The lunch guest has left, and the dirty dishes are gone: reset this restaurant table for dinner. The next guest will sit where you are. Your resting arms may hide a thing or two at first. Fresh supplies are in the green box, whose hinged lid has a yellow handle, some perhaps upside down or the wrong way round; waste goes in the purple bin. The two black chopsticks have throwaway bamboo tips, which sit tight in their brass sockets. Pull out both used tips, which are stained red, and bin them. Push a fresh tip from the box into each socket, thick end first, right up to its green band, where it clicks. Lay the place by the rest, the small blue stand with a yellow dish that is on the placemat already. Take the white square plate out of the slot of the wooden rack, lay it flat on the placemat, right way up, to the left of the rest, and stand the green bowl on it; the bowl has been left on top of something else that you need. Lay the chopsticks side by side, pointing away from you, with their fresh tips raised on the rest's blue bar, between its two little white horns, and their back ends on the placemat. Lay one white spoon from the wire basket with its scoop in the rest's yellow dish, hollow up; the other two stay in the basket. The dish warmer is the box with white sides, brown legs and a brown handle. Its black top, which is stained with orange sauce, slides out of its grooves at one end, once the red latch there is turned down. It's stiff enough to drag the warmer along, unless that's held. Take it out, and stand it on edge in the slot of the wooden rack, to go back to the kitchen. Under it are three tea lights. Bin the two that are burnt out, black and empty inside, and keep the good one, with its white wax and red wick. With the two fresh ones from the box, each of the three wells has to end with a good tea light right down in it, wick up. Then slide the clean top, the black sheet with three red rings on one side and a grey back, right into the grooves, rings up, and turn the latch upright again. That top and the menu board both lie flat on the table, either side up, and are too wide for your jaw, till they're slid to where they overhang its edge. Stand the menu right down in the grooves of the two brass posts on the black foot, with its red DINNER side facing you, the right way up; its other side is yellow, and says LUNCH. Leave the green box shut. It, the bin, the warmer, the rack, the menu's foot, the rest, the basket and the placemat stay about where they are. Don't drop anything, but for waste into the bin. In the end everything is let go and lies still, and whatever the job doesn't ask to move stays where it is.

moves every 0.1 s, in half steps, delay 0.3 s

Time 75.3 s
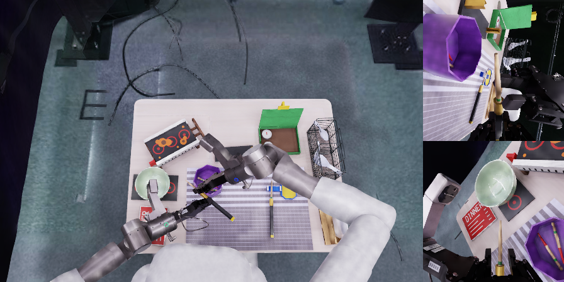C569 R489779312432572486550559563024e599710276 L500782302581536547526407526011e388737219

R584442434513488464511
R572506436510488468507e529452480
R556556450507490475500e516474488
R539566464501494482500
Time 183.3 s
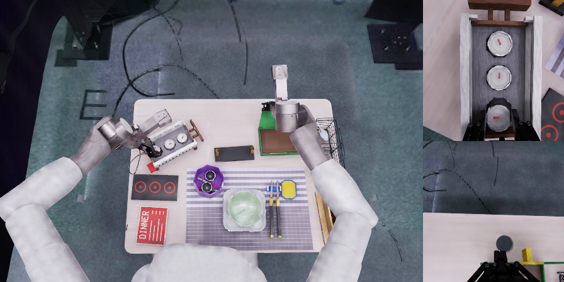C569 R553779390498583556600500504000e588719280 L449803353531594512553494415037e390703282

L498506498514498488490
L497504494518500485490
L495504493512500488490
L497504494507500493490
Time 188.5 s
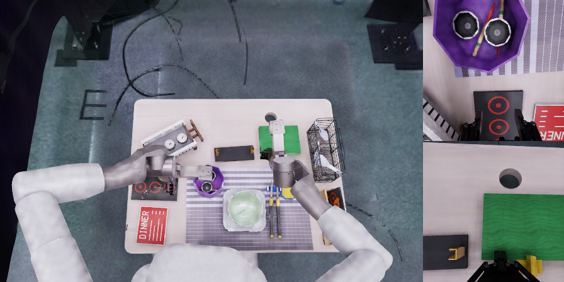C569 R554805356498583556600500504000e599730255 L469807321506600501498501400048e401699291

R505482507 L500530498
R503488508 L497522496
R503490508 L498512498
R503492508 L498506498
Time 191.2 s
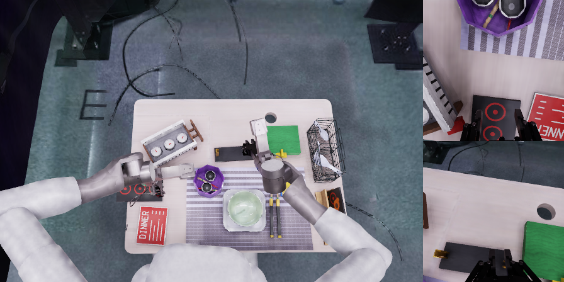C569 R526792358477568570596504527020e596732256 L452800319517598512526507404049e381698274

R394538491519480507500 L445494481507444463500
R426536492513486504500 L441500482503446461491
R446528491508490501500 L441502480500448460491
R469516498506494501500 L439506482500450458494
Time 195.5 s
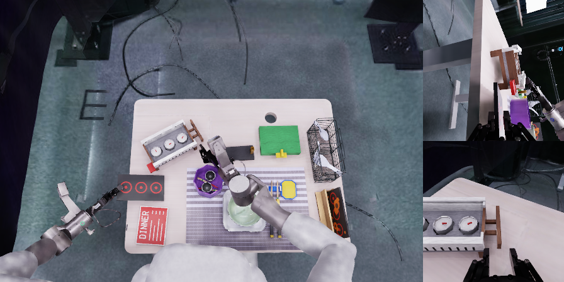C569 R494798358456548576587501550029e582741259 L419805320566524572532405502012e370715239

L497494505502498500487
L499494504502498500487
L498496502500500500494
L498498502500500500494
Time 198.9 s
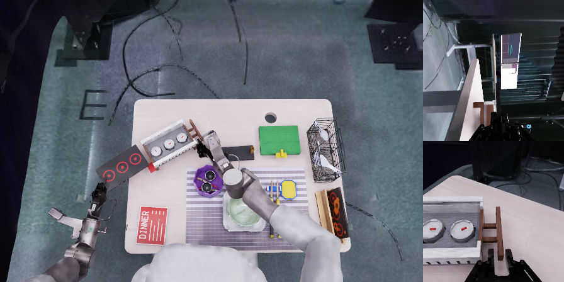C569 R490806366456548576587500550007e572743264 L405799326518501598502400500006e378727221

R500500500500500500493
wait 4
L505500503
L509500507
L509500509
L509498509e517516477
L511500509e522520471
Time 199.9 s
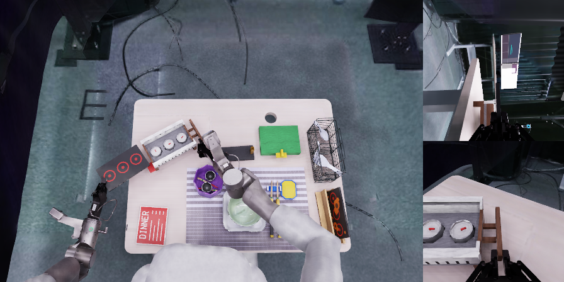C569 R490806366456548576587500550008e572743264 L406799326518501598501400501006e379728221

L504500499
L507500495
L509500495
L509502493e518514473
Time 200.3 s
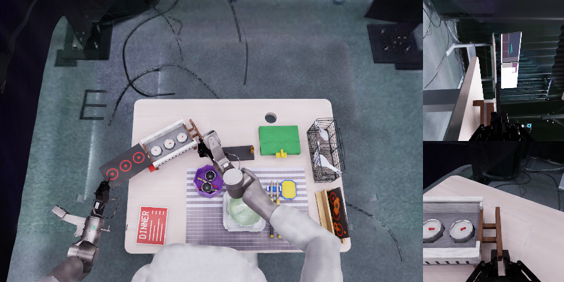C569 R490806366456548576587500550008e572743264 L408799327518501598502400500006e381730218

L509504493e524516468
R496500499 L507506493
R496500499 L506506497
L502506498
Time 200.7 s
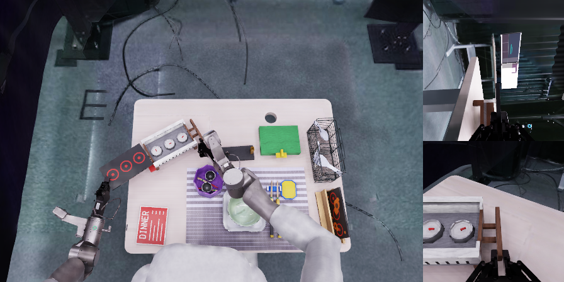C569 R490806366457548576587500550008e572743264 L409799326518500598502400500006e383732215

L502506498e516512486
L504506499e518512485
L503506504
L505504507498504500494
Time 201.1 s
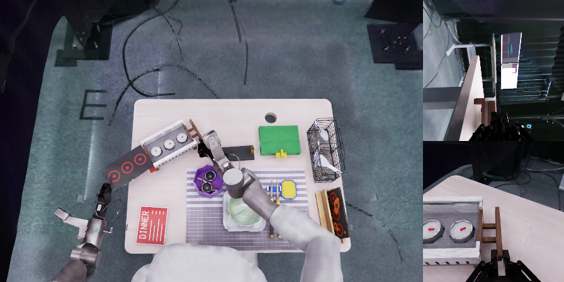C569 R490806366456548576587500550008e572743264 L410800326518500598502400500006e385733213

L506502513498506500494
L506500513500506500494
L505500509
L503500510500504500494
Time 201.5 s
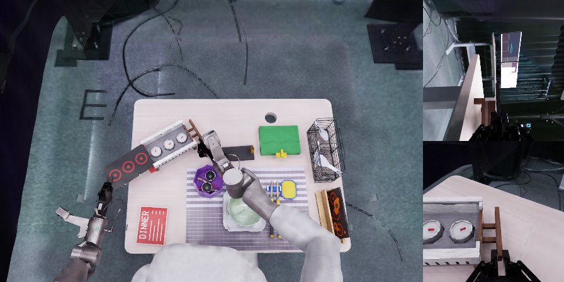C569 R489806366456548576587500550008e572743264 L411800328520500598501400500006e387735213

L504500514500506500494e506506501
L504500514500506502494e506506501
L504500512500504500494
L504500514500504500494
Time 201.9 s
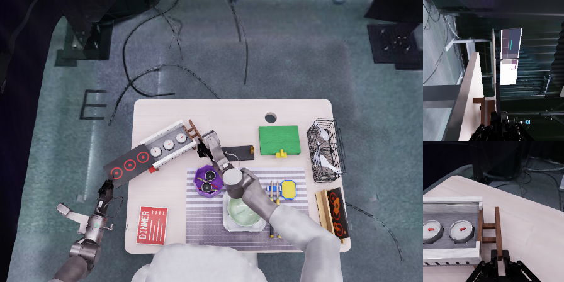C569 R489806366456548576587500550008e572743264 L412800330523500597501400500006e387735214

L501498510
L499498504
hold
hold
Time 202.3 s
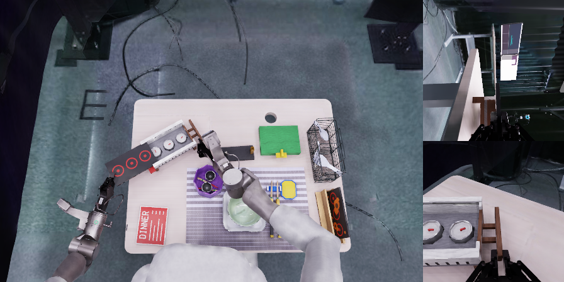C569 R489806366456548576587500550008e572743264 L412800331525500597501400500006e387736215

L511500509
L522500515
L536500523
L546500526
L548500526
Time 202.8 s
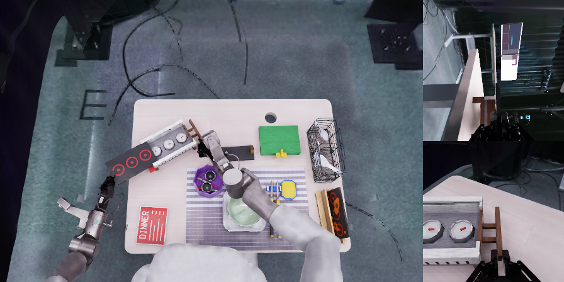C569 R490806366457548576587500549008e572743264 L413800333525501597501400500006e388737216

L548500526
L550500525
L550500525
L550500525
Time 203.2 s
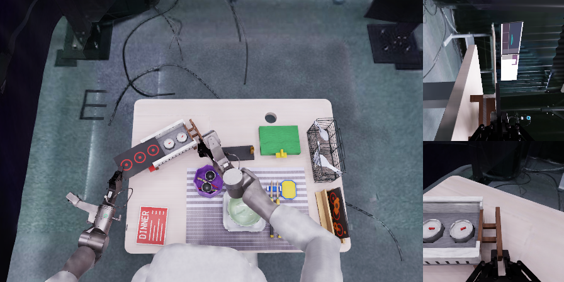C569 R490806366456548576587500550008e572743264 L421800338525500597501400500006e391740218

L548500526
L543502522
L539502521
L530500516
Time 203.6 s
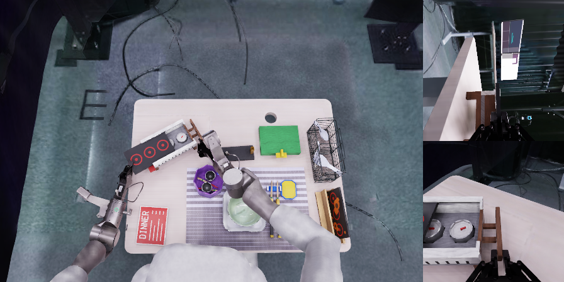C569 R490806366456548576587500550008e572743264 L430800343525500597501400500006e395743221

L526500513
L515500506
L508500503
L504502499
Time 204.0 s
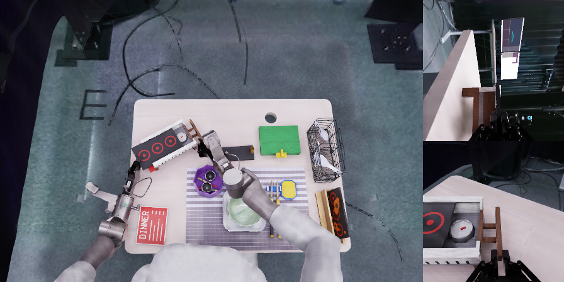C569 R490806366456548576587500550008e572743264 L435800346525500597501400500006e398745223

L504502499e507504495
L504500499
hold
L504502499
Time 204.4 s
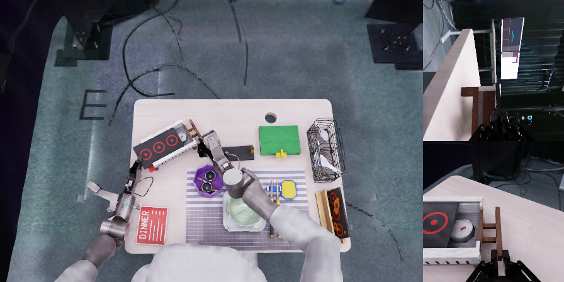C569 R490806366456548576587500550008e572743264 L436800347525500597501400500006e399746224

L504502499
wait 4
L504500499500502500514
L502500500498502500510
L500500500498500500508
L494498501
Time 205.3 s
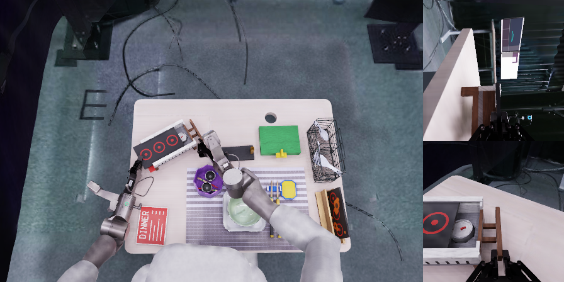C569 R490806366456548576587500550008e572743264 L437800346526500597501400500007e399746223

L494502499
L494502499
L492502501
L492502501
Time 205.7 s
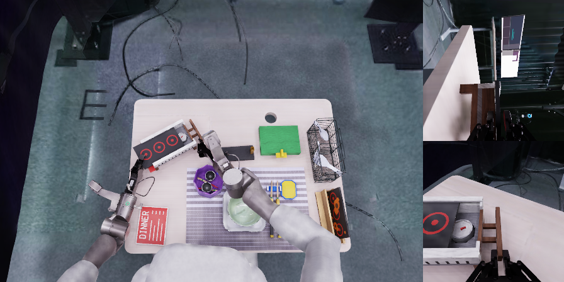C569 R490806366456548576587500550008e572743264 L437800346526501597501400501015e399746223

L494502501
L494502501
L494502501
L494502501
L494500501
L494500501
L496500501
L496500501
L496500501
L496500501
L496500501
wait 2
L491500481
L489500461
L488502457496512503493
L489500463491522505493
L484498490484540512500
L489498510476554517500
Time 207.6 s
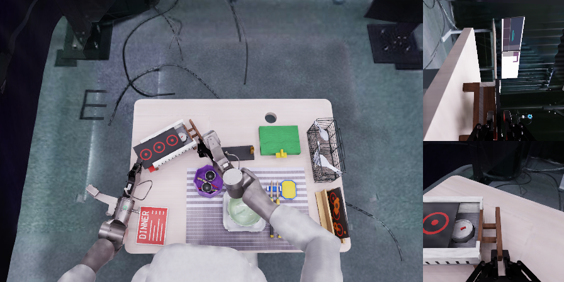C569 R490806366456548576587500550008e572743264 L435800341529502596501400502013e395743222

L482490527477558521492
L482490527476558519492
L483492525480550517500
L483492527486542514500
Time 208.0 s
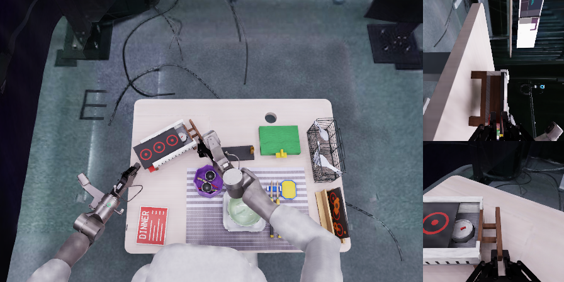C569 R490806366456548576587500550008e572743264 L434801340559521578514402515002e384734228

L504494526493522509500
L518494530499504504500
L535500517
L534498515e519520509
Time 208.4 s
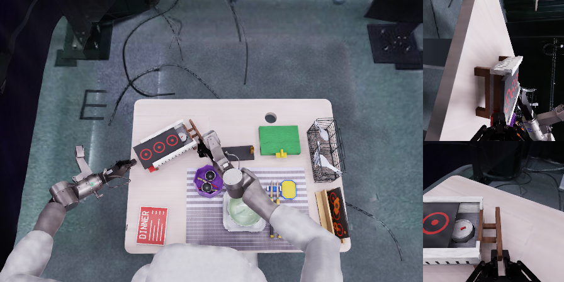C569 R490806366456548576587500550008e572743264 L431800345575535556529406520000e380729240

L532496516e519520507
L534498513
L534500511
L534500511
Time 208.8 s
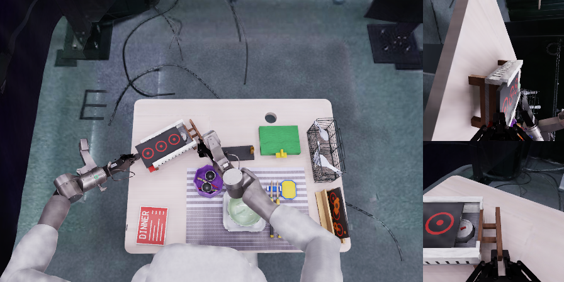C569 R490806366456548576587500550008e572743264 L437800348575536556529407521000e383732243

L525498509
L519494503
L512492500
L510490501
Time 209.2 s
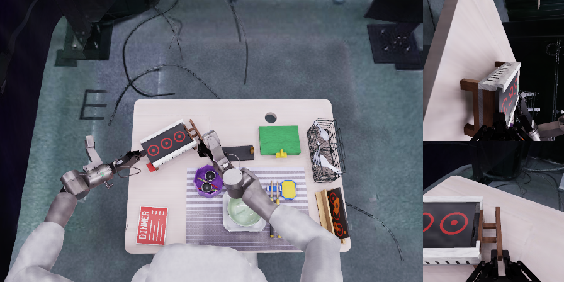C569 R490806366456548576587500550008e572743264 L441800351575536556529407521000e385733244

L506494501
L504498499
L504498499
L504498499
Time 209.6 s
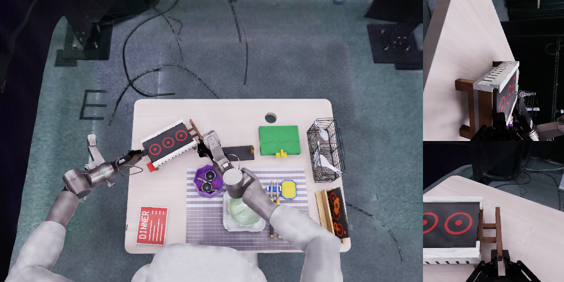C569 R490806366456548576587500550008e572743264 L442799351575536556529407521000e384733244

L504498499
L504498499
L504498499
L504498499
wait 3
L484492488
L468486474
L458498457
L464510442
L488538431
L508558426
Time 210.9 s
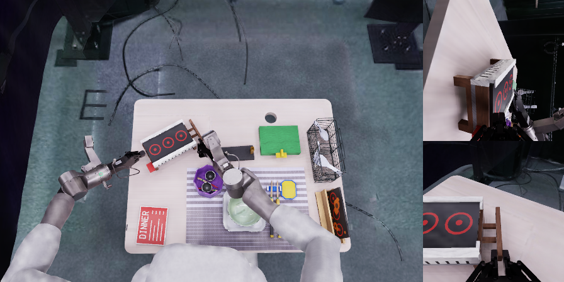C569 R489806366456548576587500550008e572743264 L438797347576535555529406520000e382731241

L517556435
L513542452
L508526471
L505518479
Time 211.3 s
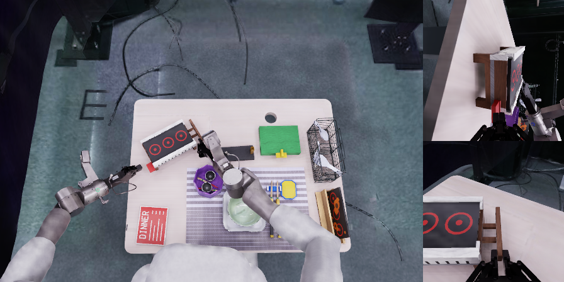C569 R489806366456548576587500550008e572743264 L438805333575535556529406520000e379730234

L503510490
L499506496
L500504498
L498504498
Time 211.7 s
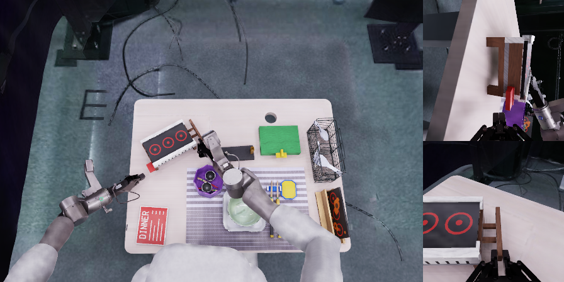C569 R489806366456548576587500550008e572743264 L439808330575535555529406521000e380730232

L498504498
L498504498
L498504498
L498504498
L498504498
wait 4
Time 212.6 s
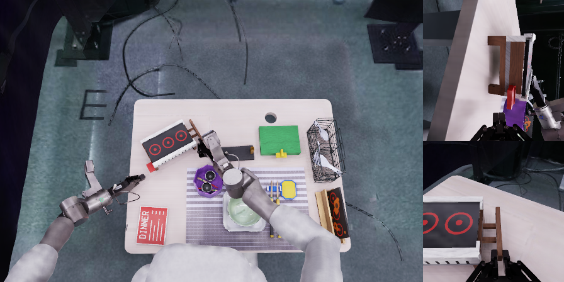C569 R489806366456548576587500550008e572743264 L439808330575536555529407521000e381731233

L510512511
L521522523
L532512530
L534500530
L526484513
L514474498
L503468495
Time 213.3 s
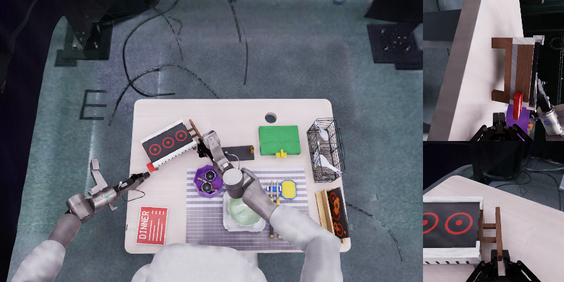C569 R489806366456548576587500550008e572743264 L445811334575536555529407521000e383734235

L498468500
L495466509
L492470515
L492476515
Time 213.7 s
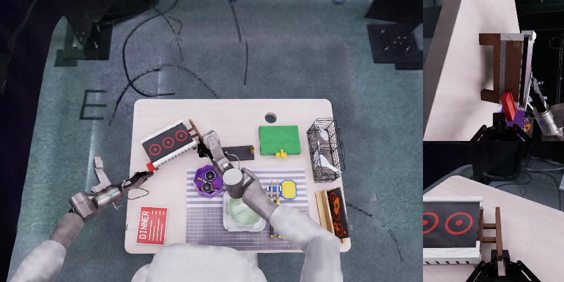C569 R490806366456548576587500550008e572743264 L446806334575536555529407521000e382733234

L492480515
L493486511
L497492506
L499494504
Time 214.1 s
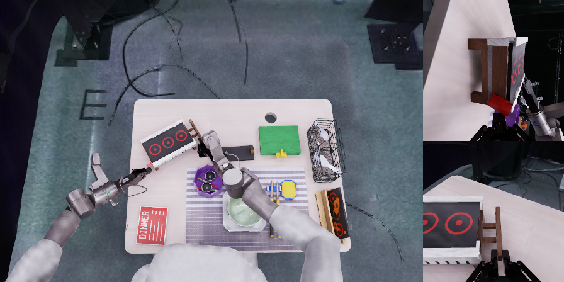C569 R490806366456548576587500550008e572743264 L445802336575536555529407521000e381731234

L499494504
L499496504
L497496505
L498496502
L498496502
L498496502
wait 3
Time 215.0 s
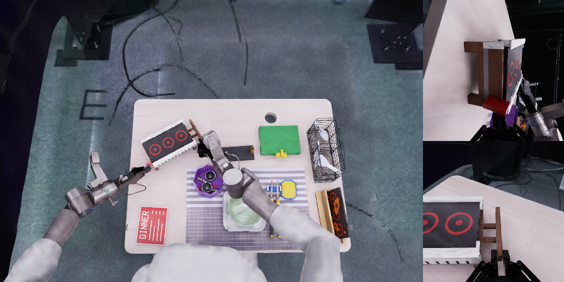C569 R490806366456548576587500550008e572743264 L445801336575536555529407521000e380731234

hold
hold
L499498504
L497494506
L497494505
L496498503
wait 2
R500500500500500500514
R500500500500500500507
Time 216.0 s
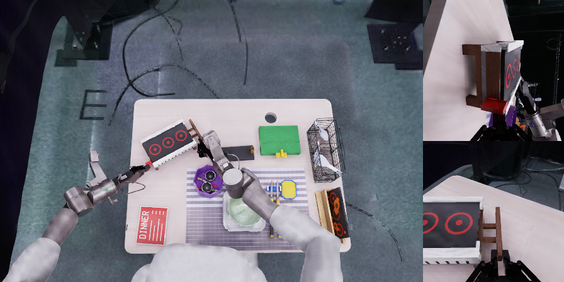C569 R490806366456548576587500550008e572743264 L444801337575536555529407521000e380731234

hold
hold
hold
hold
hold
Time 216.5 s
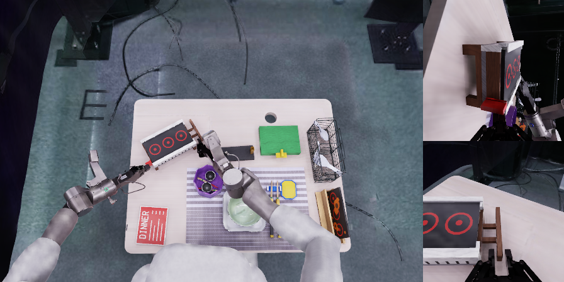C569 R490806366456548576587500550015e573743264 L444801337575536555529407521000e380730234

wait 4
R510490483 L486492488
R519478465 L472486476
R561464457498504502500 L482490458511514525500
R593452457494506503500 L501498447521526548500
R618448465489510495500 L516496443524532555514
R623446471487512492500 L522500440522534558510
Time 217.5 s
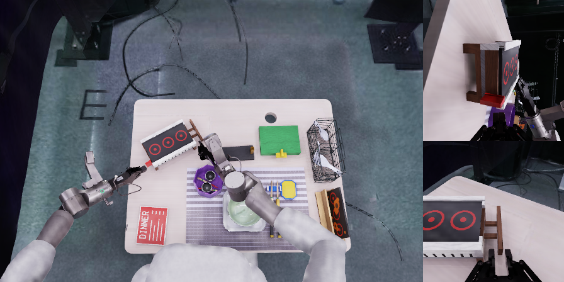C569 R493801360456548576587502550015e580741260 L440799333574539554537408516000e377726232

R624440475484518484513e570462454 L524498440522540556515
R624442477481520478513e555466460 L526496442522542554508
R618438476478526475509 L523498446519544552514
R624440477475532467500 L525494446517548550510
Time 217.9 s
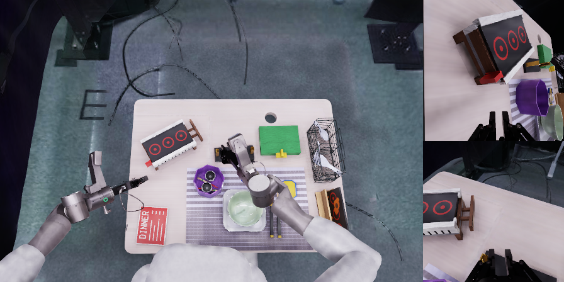C569 R518791354467559574591500541018e596734253 L443799323566560545572431488012e370716230

R616436478475536463500 L523496448515550548516
R616436480474540461500 L523494448513552547511
R591440487478538469500 L523494448510554543514
R597448489480540472500 L523494450510556541509
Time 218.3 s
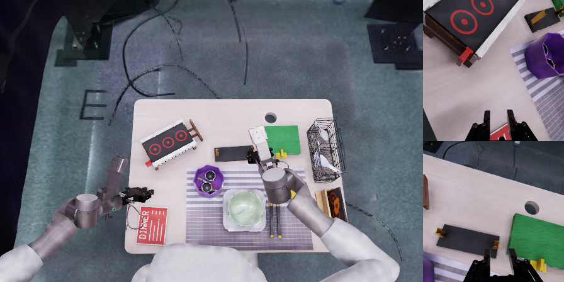C569 R545781347500577563596483520027e602729251 L446800312552578534582466454029e368711232

R553464501489522479500e571248650 L520494471505534522505
R584468496489526475500e548238631 L522494469501536520508
R624468493488536469500e524254602 L514500458501552534507
R627466497490536473500e508302570 L529494449499562535505
